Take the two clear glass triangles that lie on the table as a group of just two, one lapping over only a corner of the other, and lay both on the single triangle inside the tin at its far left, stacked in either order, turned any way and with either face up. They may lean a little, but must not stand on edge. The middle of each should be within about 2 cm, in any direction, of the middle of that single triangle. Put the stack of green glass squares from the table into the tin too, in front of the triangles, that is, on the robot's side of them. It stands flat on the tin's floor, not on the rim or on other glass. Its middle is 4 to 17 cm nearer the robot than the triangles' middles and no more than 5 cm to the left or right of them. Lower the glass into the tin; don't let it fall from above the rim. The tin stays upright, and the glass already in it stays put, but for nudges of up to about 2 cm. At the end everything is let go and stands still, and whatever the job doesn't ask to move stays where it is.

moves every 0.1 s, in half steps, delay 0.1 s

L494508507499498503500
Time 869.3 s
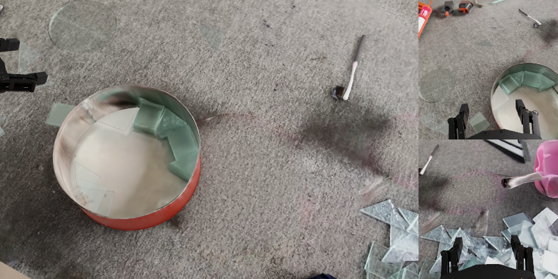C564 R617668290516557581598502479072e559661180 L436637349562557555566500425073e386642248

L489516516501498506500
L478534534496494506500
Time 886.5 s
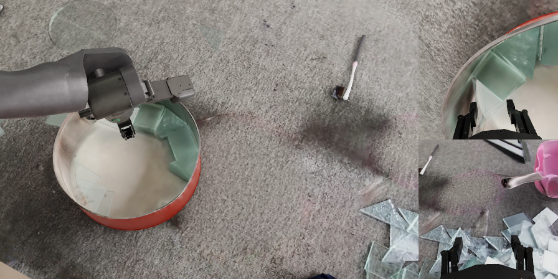C564 R617668290516557581598502479072e559661180 L460696354488594533535535413047e405597307

L497504497498500501505e509476507
L496498502
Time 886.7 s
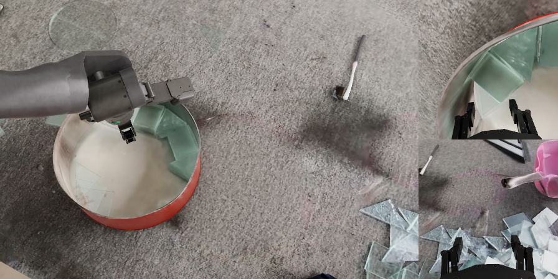C564 R617668290516557581598502479072e559661180 L460697354488594533535535413053e406596307

hold
hold
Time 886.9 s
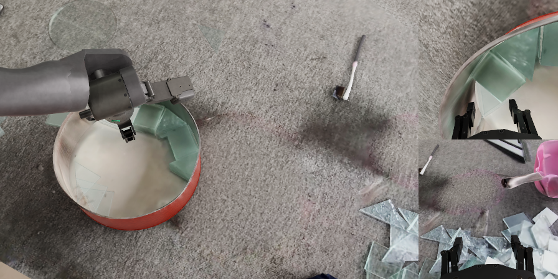C564 R617668290516557581598502479072e559661180 L460697354488594533535535413053e406595307

hold
hold
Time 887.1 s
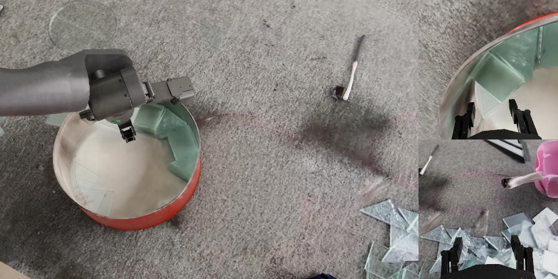C564 R617668290516557581598502479072e559661180 L460697354488594533535535413053e406595307

hold
hold
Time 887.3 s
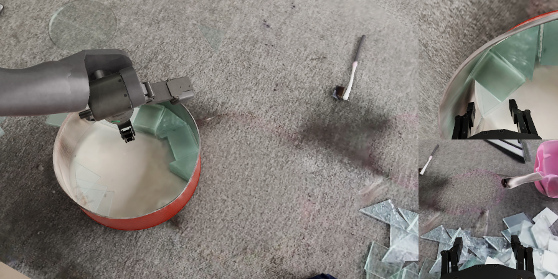C564 R617668290516557581598502479072e559661180 L459697354487594533535535413053e406595307

hold
L498488496
L499474492500502500500
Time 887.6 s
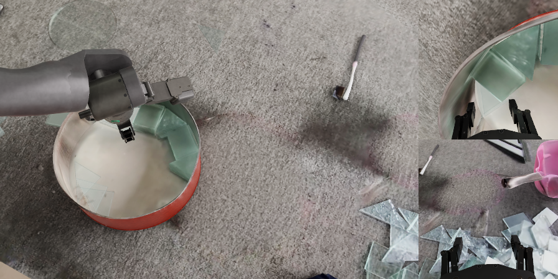C564 R617668290516557581598502479072e559661180 L459696354487594532535535413053e406595307

L491442489495510498500
L486418487489518496500e459442472
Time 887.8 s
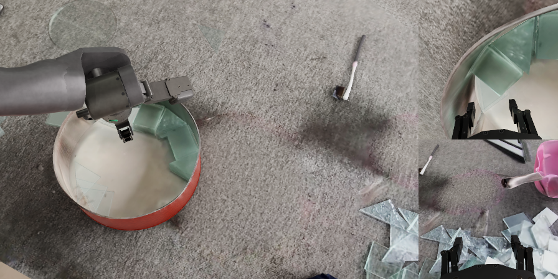C564 R617668290516557581598502479072e559661180 L459691352489595530531532411053e403592306

L460412502485526496500e452420460
L436414514484534498500
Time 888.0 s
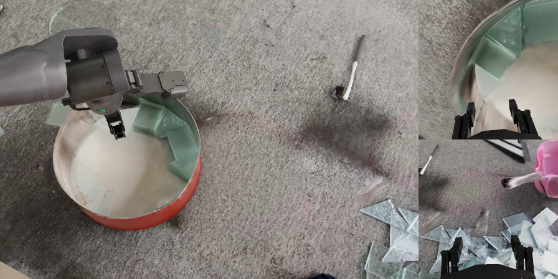C564 R617668290516557581598502479072e559661180 L457684351493596527524527407053e399586303

L402436525480542500510e442448442
L376454530477548501510e437476440
